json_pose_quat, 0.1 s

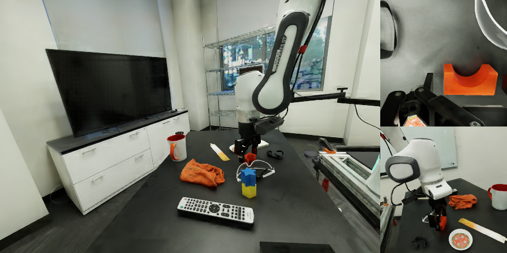R 373 -155 17, 0 0 -100, 61 79 0, 88. Camera 425 455 360, 28 -92 -28, -96 -25 -12
{"arm": {"position": [0.373, -0.155, 0.017], "rotation": [0.001, -0.323, -0.946, -0.001], "gripper": 0.088}}

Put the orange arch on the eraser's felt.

{"arm": {"gripper": 0.084}}
